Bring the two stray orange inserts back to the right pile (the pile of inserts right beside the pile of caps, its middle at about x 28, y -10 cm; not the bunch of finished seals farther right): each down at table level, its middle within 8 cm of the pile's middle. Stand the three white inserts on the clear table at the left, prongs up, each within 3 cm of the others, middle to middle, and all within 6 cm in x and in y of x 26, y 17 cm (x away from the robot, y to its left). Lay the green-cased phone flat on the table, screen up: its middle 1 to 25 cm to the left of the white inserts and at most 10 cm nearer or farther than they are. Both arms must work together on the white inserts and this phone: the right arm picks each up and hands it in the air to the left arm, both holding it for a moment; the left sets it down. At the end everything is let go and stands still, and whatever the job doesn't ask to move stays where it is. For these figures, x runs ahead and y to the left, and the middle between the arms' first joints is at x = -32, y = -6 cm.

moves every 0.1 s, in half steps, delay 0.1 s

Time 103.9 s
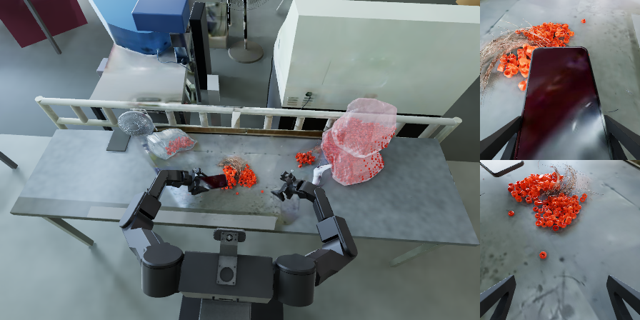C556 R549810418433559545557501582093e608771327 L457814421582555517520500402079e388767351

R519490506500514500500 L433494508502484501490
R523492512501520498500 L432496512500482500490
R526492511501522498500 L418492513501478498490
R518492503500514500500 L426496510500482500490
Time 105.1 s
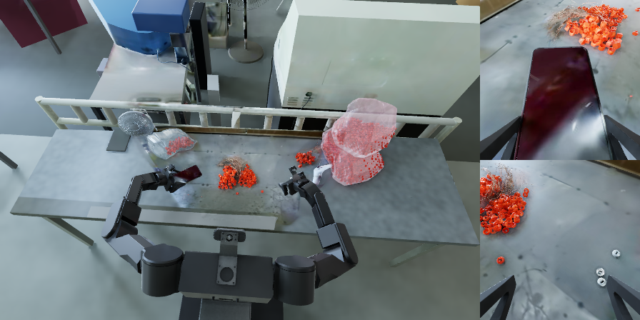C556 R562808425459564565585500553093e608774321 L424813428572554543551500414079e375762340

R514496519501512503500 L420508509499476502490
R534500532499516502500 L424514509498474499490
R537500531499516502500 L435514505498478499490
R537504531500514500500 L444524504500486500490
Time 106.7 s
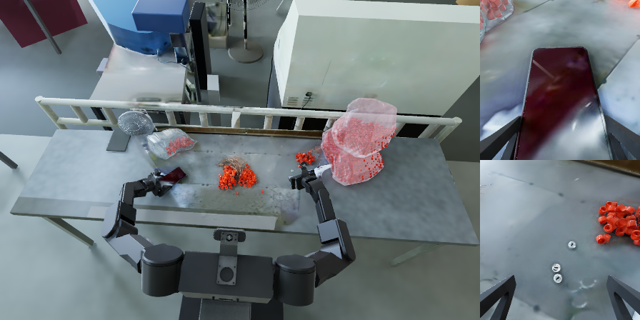C556 R577812434472565571593499537093e607774324 L403827431563555555566500425079e376763341

R491504505 L495498502
R491504505 L495498502
R491504505 L494498504
R491504505 L497498503
R492504503 L497498503
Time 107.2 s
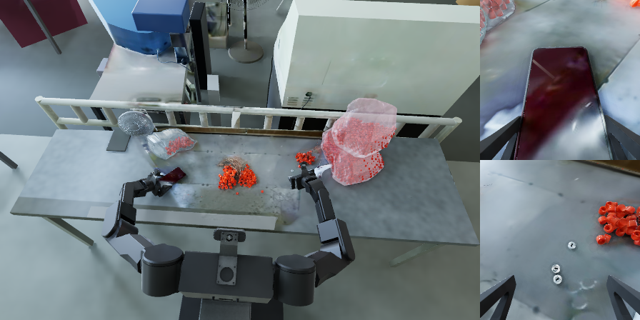C556 R577812434472565571593500537093e607774325 L403827431562555556566500425079e376762341

R497504501
hold
hold
hold
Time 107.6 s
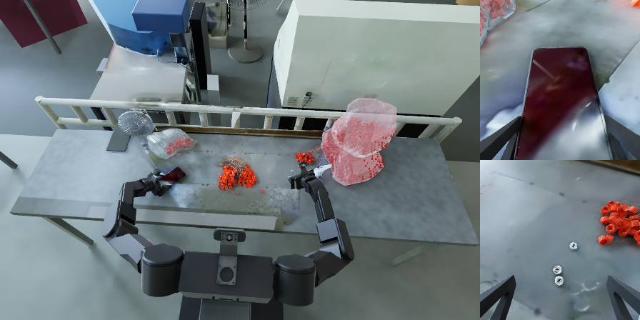C556 R576812435472565571593500537093e606774325 L403827431562555556567500425079e376762341

hold
R498500499500502500460 L500500500500500500516
R498500499500502500460 L500500500500500500516
R496500498502500501460 L500500500500500500512
R496500498500500500469 L500504496
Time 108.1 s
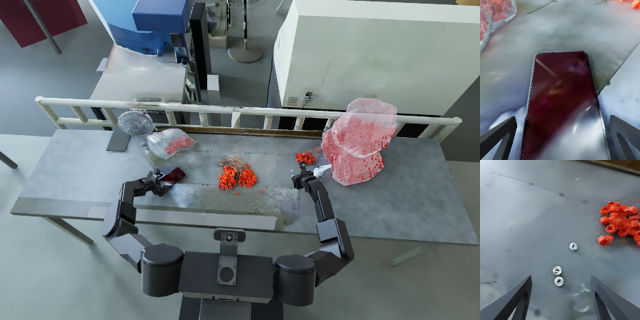C556 R576812435472565571593500537051e606775325 L403826432562555556567501425092e376762341

R499500497500500500486 L500506496
L500506496
L499504497
L499504497
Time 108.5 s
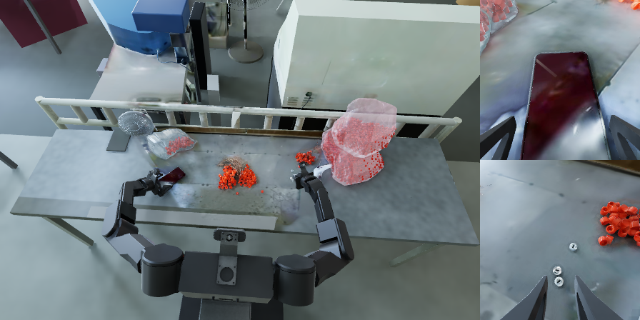C556 R576812435472565571593500537027e606775325 L403826432562555556567501425093e376762341

L499504497
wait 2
R500510500 L500482500
R500518500 L500466500
R500534500 L506452501
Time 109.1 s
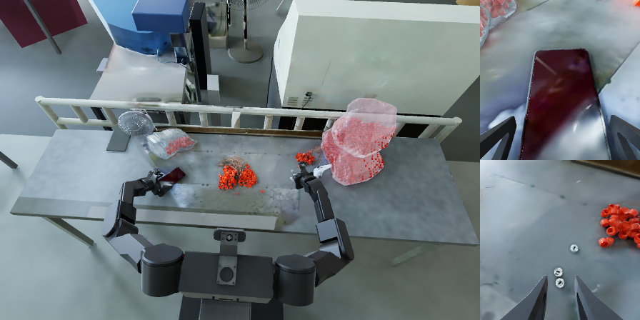C556 R575812435472564572593499537027e606775325 L403826432562556555567500426093e376762341

R501552498 L498452499
R502550494494502499500 L493470497
R505548493494502499500 L496484498
R505540498 L499492497
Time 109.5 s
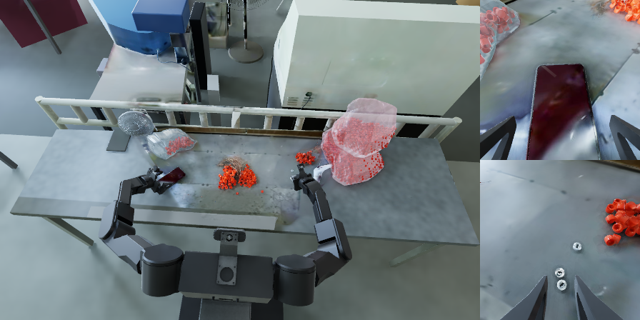C556 R575817436471563572593499537027e604776326 L404820432562555556566500425093e374761339

R505542498 L499492497
R503536497494502499500 L499492497
R503530497 L499492497
R503528497 L496494498
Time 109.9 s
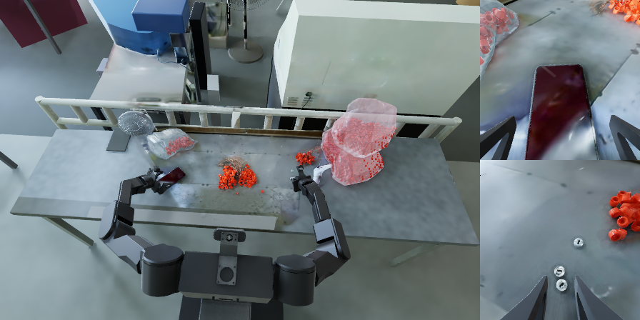C556 R575821436472563572593500537027e603777326 L404820432563555555566500425093e374761339

R503530497 L496496500
R503530497
R503530497
R503528497
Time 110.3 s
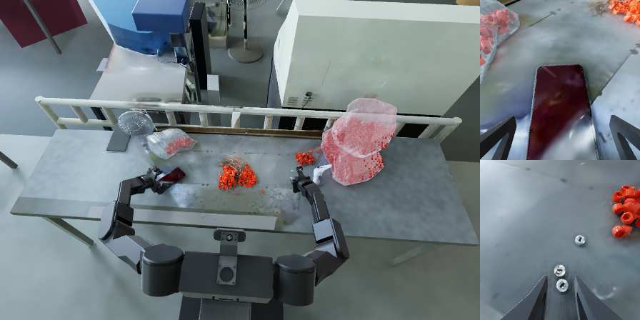C556 R574824436472563572593500537027e603778327 L404819432562555556566500425093e373761338

R503522497
R503516497
R505514498
R505512498
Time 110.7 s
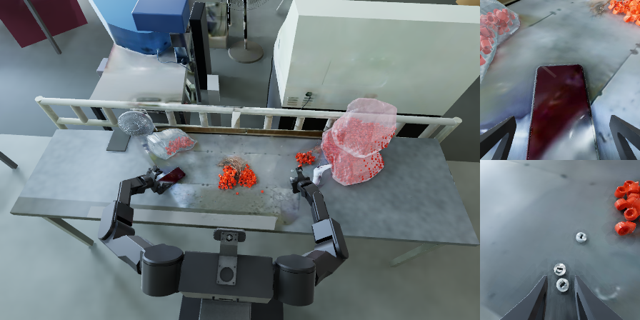C556 R574825436472563572593500537027e602778327 L404819432562555556566500425093e373761338

R505512498
R505512498
R503508499
hold
hold
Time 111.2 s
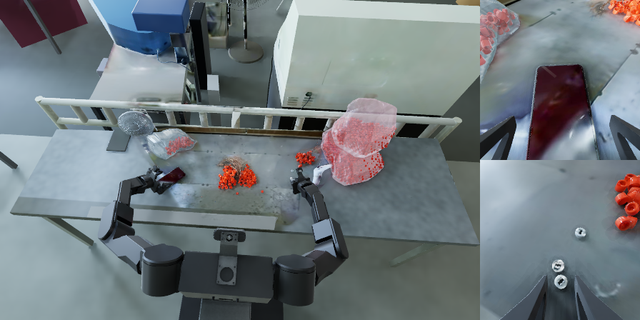C556 R575827435472564571593500536027e602778327 L404819432562555556566500425093e373761338

hold
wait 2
R500500500500500500473
R500500500500500500473
R500502500500500500486
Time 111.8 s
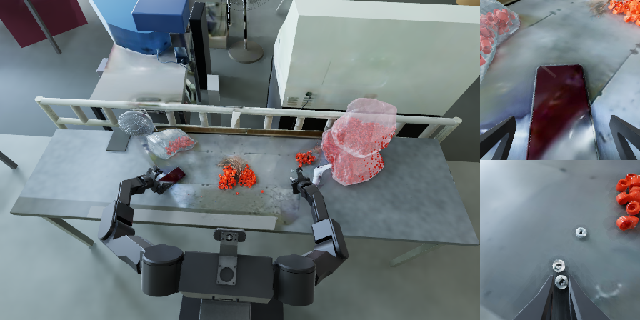C556 R575827435472564571593500536011e602778327 L404819432562555556566500425093e373761338

R500500500500500500494
R500500500500500500494
R500500500500500500494
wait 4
R500498500 L517500496500506500460
R500496500 L536500492501510498460
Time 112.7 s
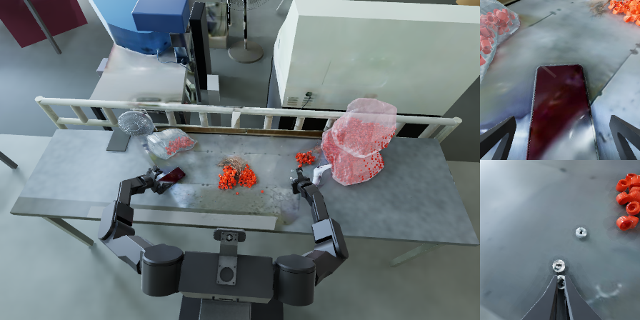C556 R575827435472564571593500536007e602778327 L404819431563555555566500425086e373761338

R500488500 L561500489501516498460
R500480500 L584498486501520498473
R502480501 L575504487499518497489
R499460502 L586506483500520496500
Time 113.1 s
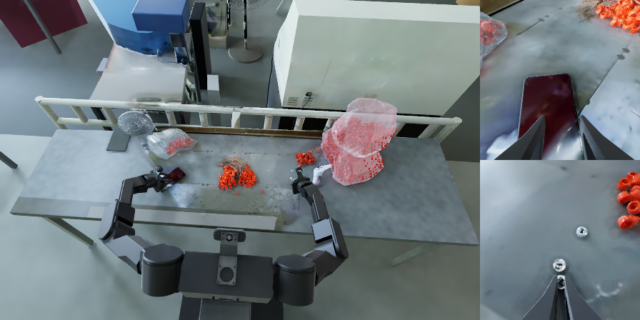C556 R575827435472565570593500537007e602778327 L410818430567554551560501420033e374762339

R499444502 L589508482500520496500
R498438506506498501494 L581504483502520496500
R491440496508494501494 L587508481499520497500
R485442485506490501494 L587508479498522499500
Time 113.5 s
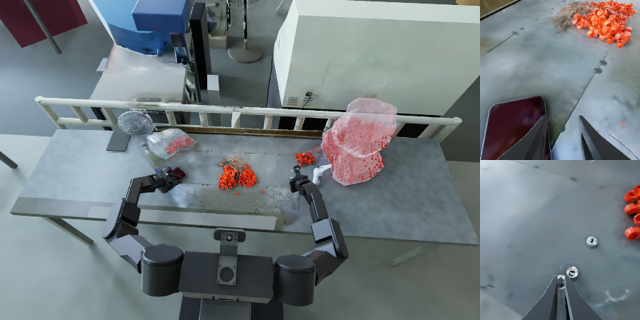C556 R570822435470566569592501539007e602778327 L423818428573553544552500415031e376764340

R483444484508490501494 L581504483500520496500
R483462484507482503494 L585502484502520496500
R482476481507474505494 L586504483501520498500
R499484487506480502494 L581498485501520498500
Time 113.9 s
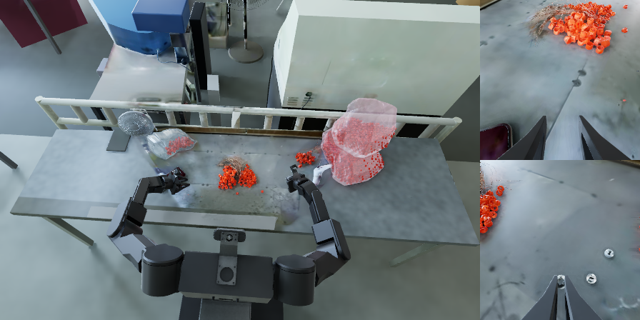C556 R563815432460562567587502550007e604777326 L435819425578552536542499409031e380766343

R494492484504480502494 L586498487502520496500
R482492481506476502494 L585496489503522497500
R483492484504480502494 L579496488503520499500
R484494482504480502494 L584494488502520496500
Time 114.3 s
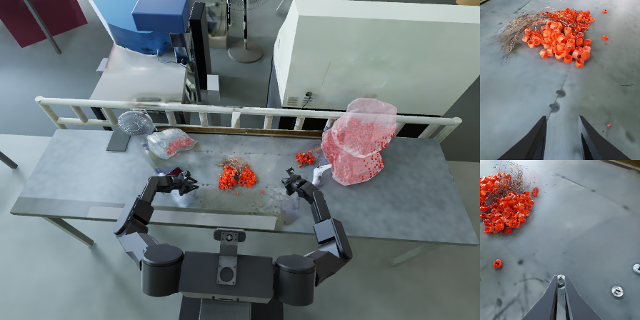C556 R556815427446559560576503565007e605775326 L447819422582551526532498405031e384768346

R476492481506476502494 L585494484502520496500
R481494483504480502494 L577496488503518499500e539518521
R480496485504480502494 L581496485503520499500
R469496480506474502494 L585492489502518494500
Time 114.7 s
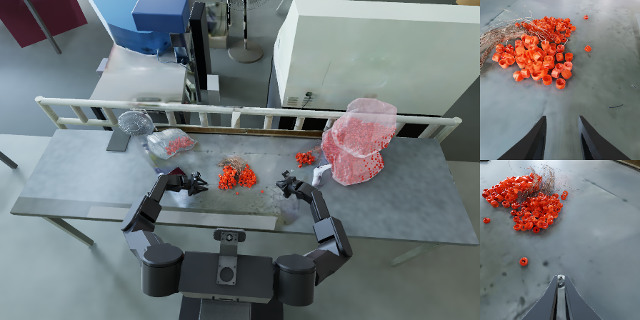C556 R549815423434555552564504577007e605774328 L460820419585551516520498402031e390770350

R474496484504478502494 L576492491502516496500
R469496487504480502494 L576494489502518496500
R457494484505474504494 L576500485501520498500
R457494484504476506494 L568504488498516499500
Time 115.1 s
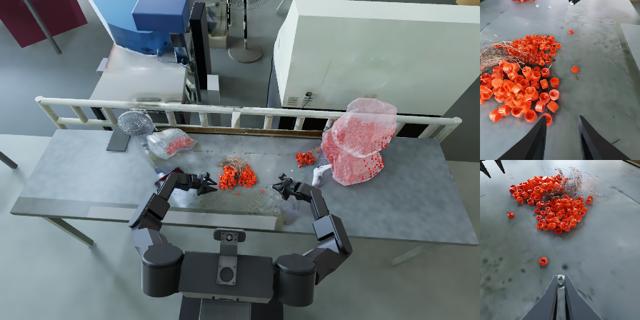C556 R543815418426553541549502587007e604773330 L473818417588548508509499400031e397772354

R462496488505478504494 L572504490500516500500
R463496484505474504494 L573504488500518500500
R465496489503478503494 L568502488499516497500
R467494495505474504494 L572500490501520498500
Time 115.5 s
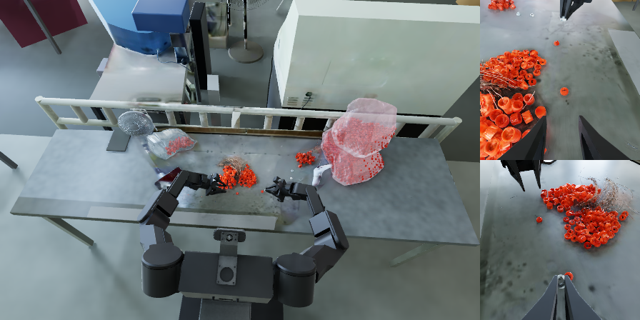C556 R534815414417549527532502595007e601772335 L486818415589546498498499400031e405772360

R469494491506466507494 L568504488500526500500
R458494497502480505494 L576502491500516500500
R450494500 L575500493
R448494489 L562502487
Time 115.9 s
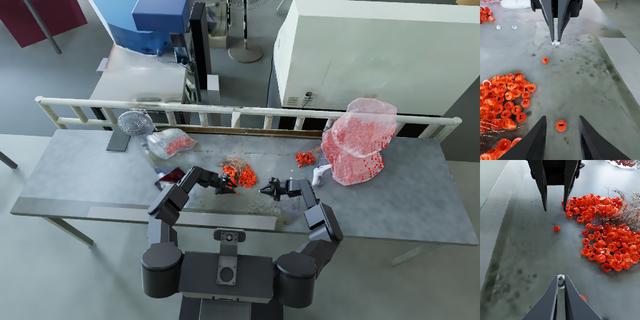C556 R527815412413547514516500599007e596771342 L498817414588547488486501401031e414770366

R461494483 L541504485e523502508
R470492489 L539502486e521500507
R477490499 L532510486
R477490499 L535502489
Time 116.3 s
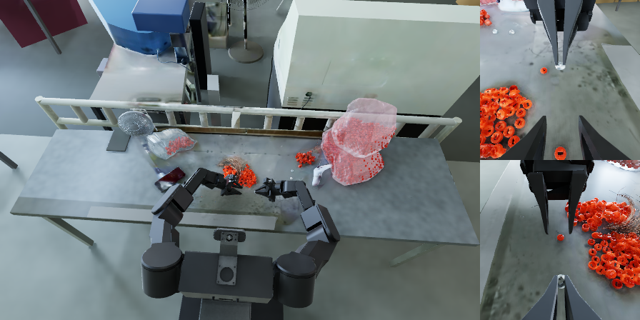C556 R521816411413547514516500599007e594773342 L504818413588546489487500401031e418771367

R476490496 L538498488
R480490496 L533498490
R485492496 L524500491
R487492494 L525500491
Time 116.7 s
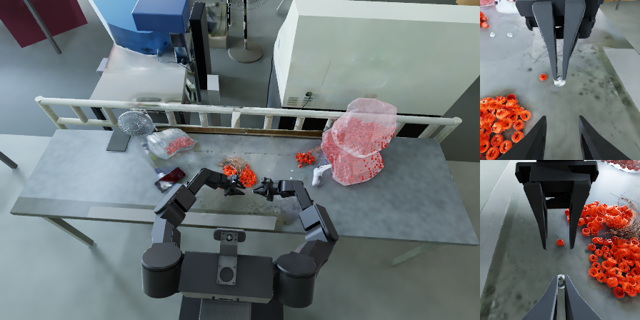C556 R519815411413546514516500599007e593774343 L508818412588546488486501401031e420771367

R490492493 L527498492
R492494494 L530498491
R492494494 L525498491
R493496495 L516500494
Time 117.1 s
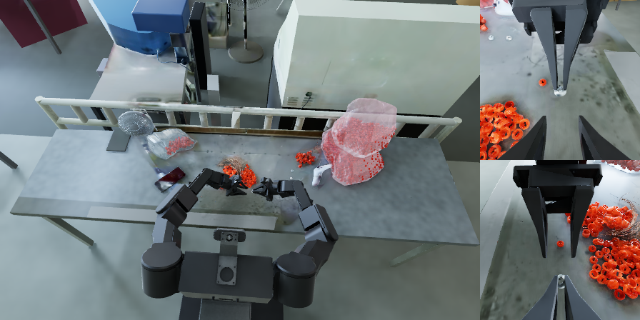C556 R518815411413546514516500599007e593774343 L511817412588546488486501401031e422771368

R493496495 L511500494
R497496497 L511502494
R498496499 L511500494
L511502494
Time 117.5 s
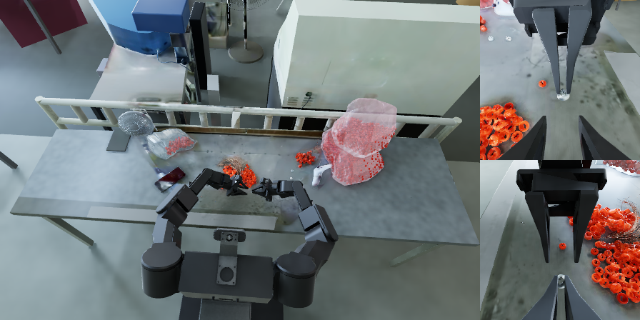C556 R517814411412546513515500599007e593774342 L511817412588546488486501401031e422771368

L511500496
L506502496
L501504498
L498504499
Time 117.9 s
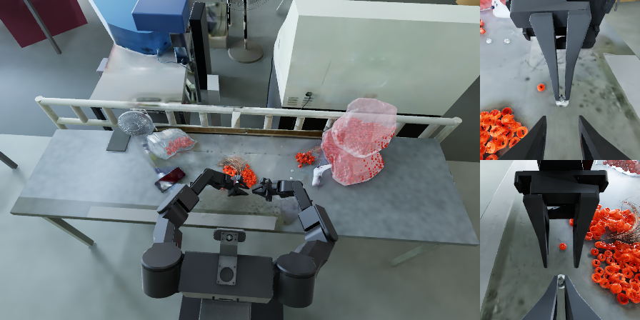C556 R517814411412546513515500599007e593774342 L513817411588546487485501401031e423772368

L498504499
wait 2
L503502499
L507502499
L512500498
L517500496
L517498496
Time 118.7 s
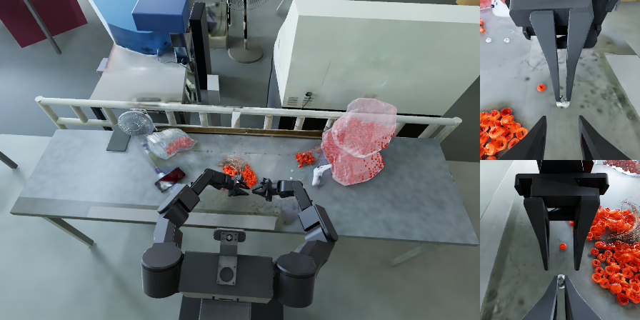C556 R517814411412546513515500599007e593774342 L514817411588546488486501401031e424772368

L514498497
L510498498
L508500497
L505500498
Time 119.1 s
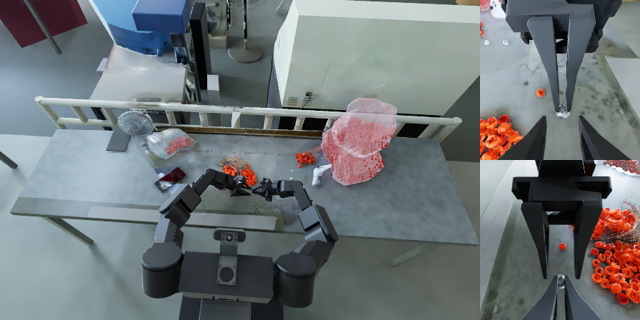C556 R517814411412546513515500599007e593774342 L516817411588546487486501401031e425772368

L505500498
L505500498
hold
hold
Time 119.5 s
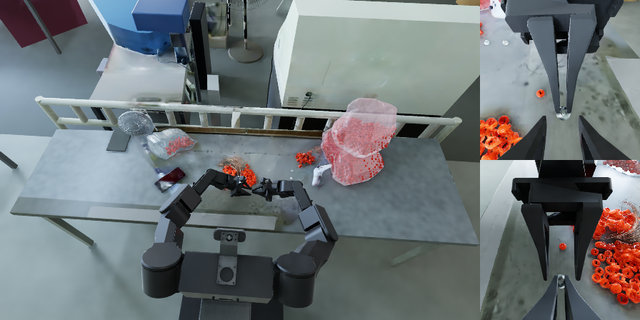C556 R517814411412546513515500599007e593774342 L516817411588546487486501401031e425772368

hold
L503498499
L501500498
L501498498
hold
L503498499
L503496499
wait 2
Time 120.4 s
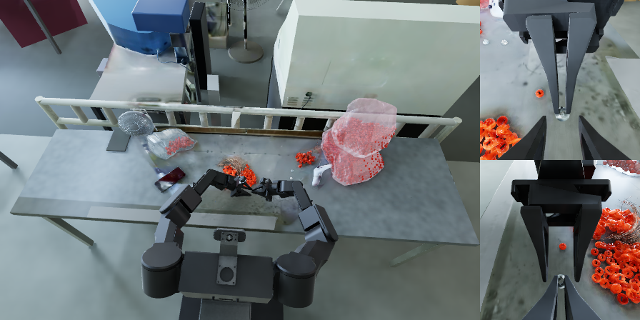C556 R517814411412546513515500599007e593774342 L516818411588546487486500401031e426772368

hold
hold
hold
hold
L500498500
L500498500
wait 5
L499498502500500500475
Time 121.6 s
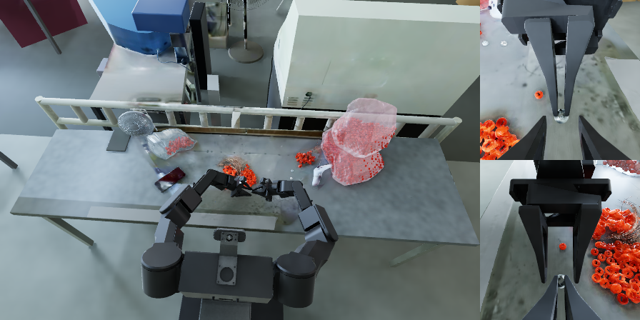C556 R517814411412546513515500599006e593774342 L517817410588546487485500401031e426772368

L499498502500500500475
L499498502500500500487
hold
hold
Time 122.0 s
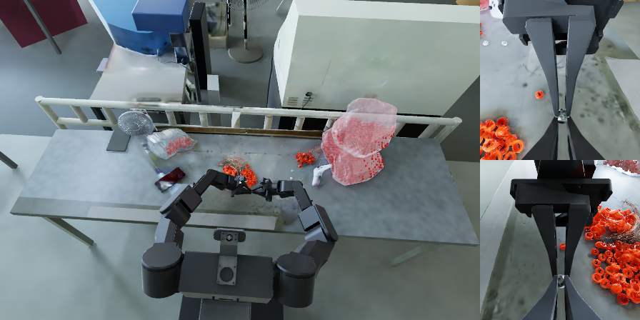C556 R517814410412546513515500599006e593774342 L517817410588546487486501401008e426772368

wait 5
R500500500500498500527
R500500500500498500527
R500504500501500498521
R502504501
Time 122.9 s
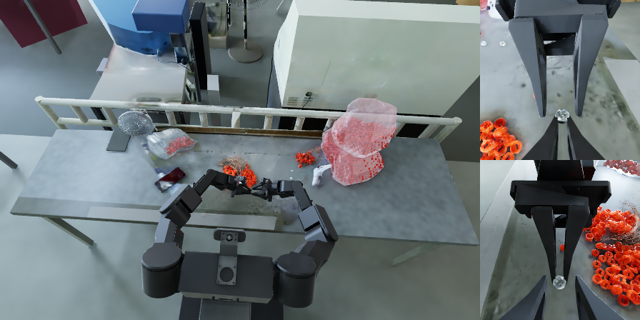C556 R517814410412545513515500599030e593774342 L517817410588546486485500401008e426772368

hold
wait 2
R520500498 L486502503500496500500
R542500498 L472502505499492502500
R561500509498508499500 L447498508499484502500
